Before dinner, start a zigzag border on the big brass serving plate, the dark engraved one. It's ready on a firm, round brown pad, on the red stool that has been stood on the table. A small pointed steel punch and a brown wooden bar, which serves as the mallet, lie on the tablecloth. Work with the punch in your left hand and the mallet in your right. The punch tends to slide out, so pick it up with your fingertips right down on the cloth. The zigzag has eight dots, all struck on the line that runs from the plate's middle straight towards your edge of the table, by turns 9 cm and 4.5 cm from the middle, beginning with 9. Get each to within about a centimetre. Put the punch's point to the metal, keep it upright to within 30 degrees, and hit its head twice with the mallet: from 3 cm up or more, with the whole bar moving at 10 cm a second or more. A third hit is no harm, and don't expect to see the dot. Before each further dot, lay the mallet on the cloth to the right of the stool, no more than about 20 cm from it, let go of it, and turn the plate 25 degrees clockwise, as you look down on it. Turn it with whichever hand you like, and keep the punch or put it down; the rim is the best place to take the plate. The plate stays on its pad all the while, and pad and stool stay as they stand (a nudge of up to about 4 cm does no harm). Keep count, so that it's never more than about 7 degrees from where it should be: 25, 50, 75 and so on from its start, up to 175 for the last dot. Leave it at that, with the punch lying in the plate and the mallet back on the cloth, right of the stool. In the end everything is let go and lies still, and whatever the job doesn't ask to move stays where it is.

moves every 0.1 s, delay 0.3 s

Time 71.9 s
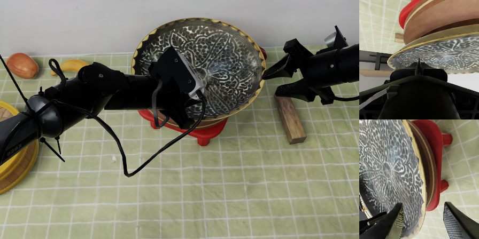C559 R546627345436571529565570470041 L513629340575557535457500590005

R481522510500500500495
R479525511500501500495
R483525511
R491516507501501499465
R497509504501501499466
R501505502501501499480
R501503501501501499493
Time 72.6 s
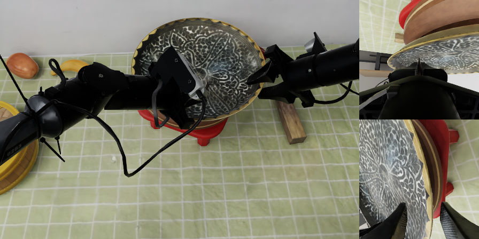C559 R539633348436571528565570470020 L513629340575557535457500590005

R498503495501507499493
R495503489501514499493
R492502483501521499493
R489502480501523499493
R488502480501524499493
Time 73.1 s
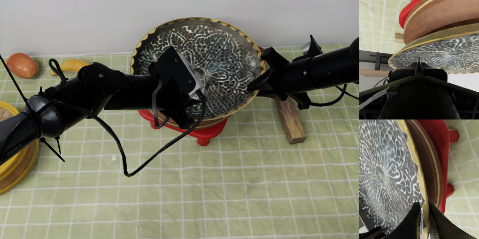C559 R538634347437571531563570466007 L513629340575557535457500590005

R488501481500523499493
R491501484500519499493
R495501488500515499493
R500502493500510499493
R503501497501506499493
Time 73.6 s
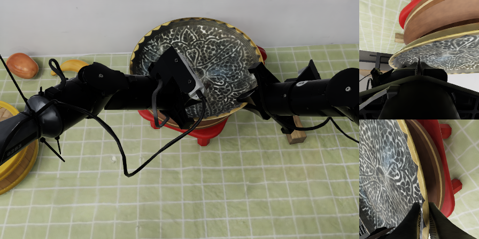C559 R532634340449572548551570450007 L513629340575557535457500590005

R505501499501503499533
R505502499501502499533
R511491491501501498525
R517479484502501498506
R534483482506494488505
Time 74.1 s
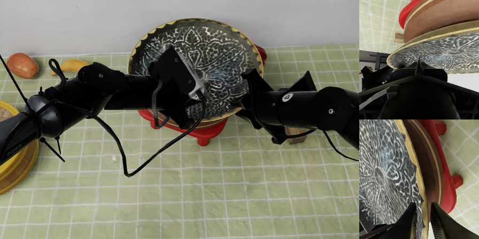C559 R530635337454572552546569444024 L513629340575557535457500590005

R549494483510487477500
R557521495511478464509
R559540505511472457507
R556556518507468454511
R553565528505467454508
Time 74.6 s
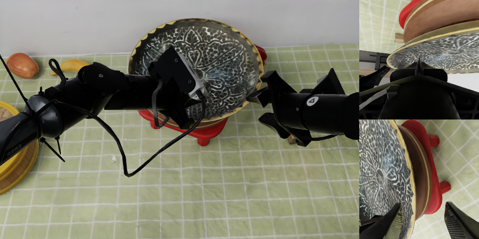C559 R543631333462574555563565456046 L513629340575557535457500590005

R548564531504467457507
R544559530503467460500
R535545524503473470500
R527534519502479478500
R517517513502488487500
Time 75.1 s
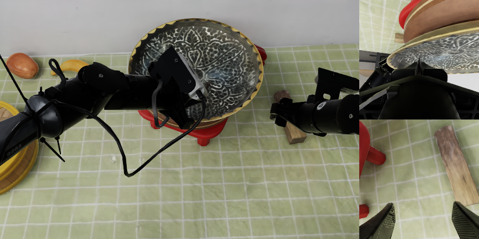C559 R561653341483585550597523494059 L513629340575557535457500590005

R510506508502494493500
R506499506502498497500
R505498505
R504498505
R504498505
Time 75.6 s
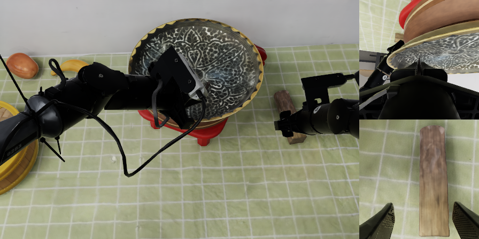C559 R568664346492588547599500516059 L513629340575557535457500590005

R503498504
R502499503
hold
hold
hold
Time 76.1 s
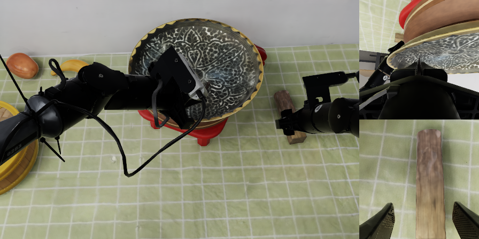C559 R569664347492587549599500516059 L513629340575557535457500590005

hold
R504514503496501500500 L498504499
R508528507493503500500 L495509498
R507531507492503500494 L494512497
R503527504493502500494 L494512497
R501517503495501500492 L495510500
R500511502497501501495 L495509502
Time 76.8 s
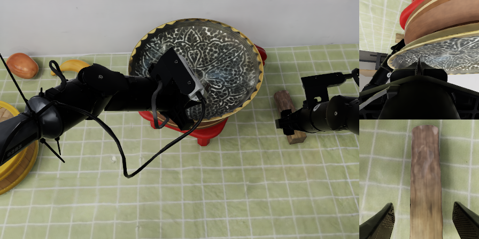C559 R570669348494589545599499516058 L513631339575556534458501591005

R499506500498501501460 L496509502
R499503499499501501460 L496509503
R499501498499501501464 L496507503
R499501498499501501464 L496507502
R497486498500501501464 L495507502
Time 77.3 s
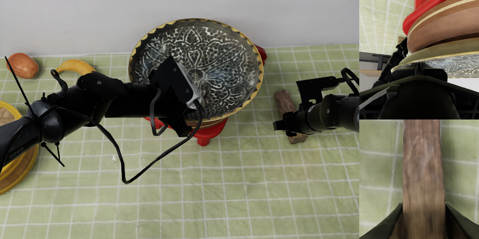C559 R571675350494591540599499516036 L513633338576556533459501591005

R496472497501501501490 L495507502
R491449493504502503490 L495507502
R487430492508502504490 L496506501
R482420490511502506490 L496506500
R478418487511501507490 L497505500
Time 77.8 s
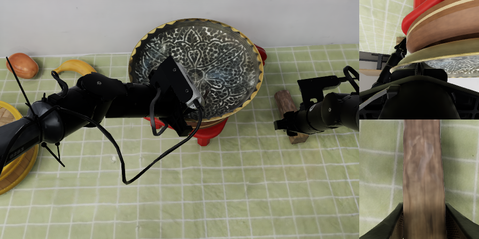C559 R571672349494592539599500515036 L513633339576555534459501591005

R472420484510499508490 L498505499
R466422481509496509490 L498504499
R456429478506489506490 L499504499
R448435476503482503490 L499504498
R439445473499474497490 L499504499
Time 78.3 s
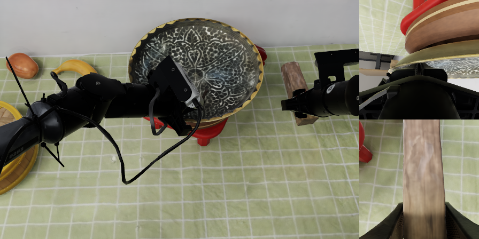C559 R565642345489585551599504515036 L512633339576555535458501591005

R434452470497468492490 L499504499
R436462469496466490490 L499504498
R442470471496467489490 L499503498
R456481477497475492490 L499503499
R467487482497482494490 L499504499
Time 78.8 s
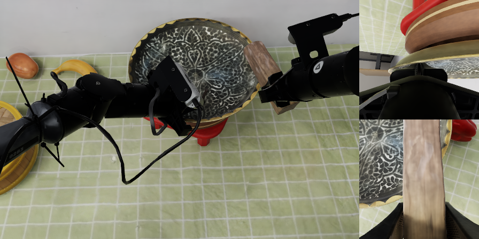C559 R540617335473585545587502548036 L512633339576555535458501591005

R482492489498490497490 L499503499
R492495494499495498490 L499504499
R497497496 L499504499
R498497497 L499503499
R499497497 L499503499
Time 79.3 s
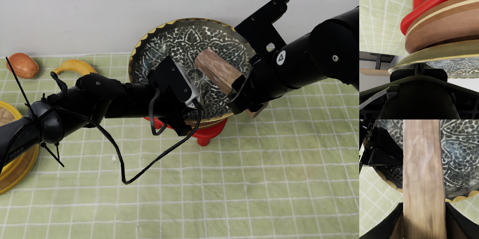C559 R527612329470589535573498568036 L512633339576555535458501591005

R498497497 L499504499
R498497497 L499504499
R499498498 L499504499
L499504499
L499503499
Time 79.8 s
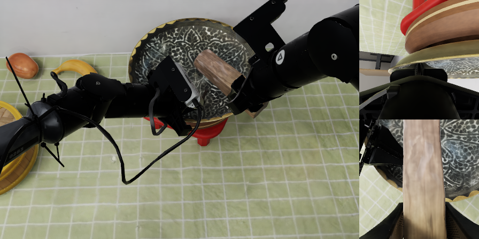C559 R527612329470589535573498569036 L512633339576555535458501591005

L499503498
R500533501491501495490 L499504499
R500566502481500490490 L499504499
R501528500492500496490 L499504499
R503476497507500504490 L499503499
R502458496511500507490 L499503499
R501469497508500505490 L499503498
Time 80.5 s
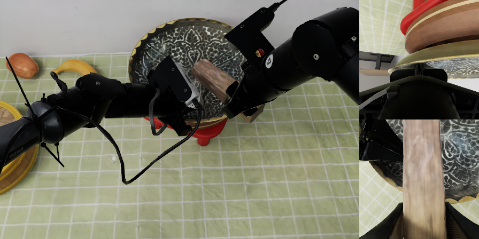C559 R526620329474593528572500569037 L512633339576555535458501591005

R500524500493500497490 L499503498
R499569501480500490490 L500503499
R500530499491500496490 L500504499
R502474496507500504490 L500503498
R502456495512501507490 L500503498
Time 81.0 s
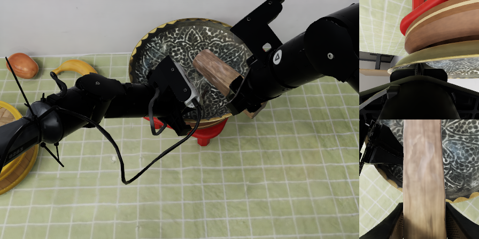C559 R526618330473592530572499569037 L512633339576555535457501591005

R501467496509501506490 L500503498
R501488499503501502490 L500503498
L500503498
L500503498
L500503498
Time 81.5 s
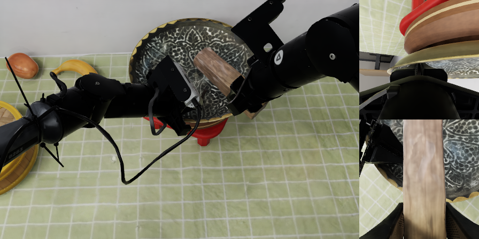C559 R527612329470589534572497569036 L512633339575555535457501590005

L500503498
L500503498
R515505506502509502490 L500503498
R530511511504517503490 L500503498
R550520519504529507490 L500497498
R564527526502537511490 L500490498
R568537528498537512490 L500489506
R566544527495534511490 L501488514
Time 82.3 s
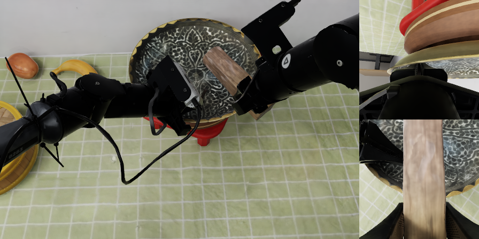C559 R534615331474588540582499557036 L512633339575555535457501590005

R554556523492524507490 L503488523
R544568522489516502490 L505488530
R532576519488507498490 L506487526500500497496
R525577516489502495490 L506486521500500496496
R518572513491499494490 L506486511500501496496
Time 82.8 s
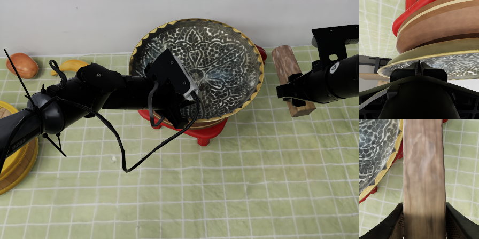C559 R560633341484589543598509517036 L510634345573559535458500591005

R515567512493497493490 L506486506500501497496
R513559509496497494490 L505486502501501497496
R512553507497498494490 L505486501501500497496
R509544504498499496490 L505486501501500497496
R508538503499500497490 L505486501501500497496
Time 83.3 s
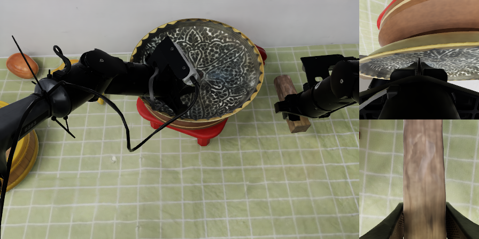C559 R566658347491595531599505516036 L511634350574559534458501591005

R505530500 L505486501501500497496
R504524499 L504489501
R503516497499500500518 L503492500
R503511497499500500518 L502495499
R500490492499504503516 L501497499
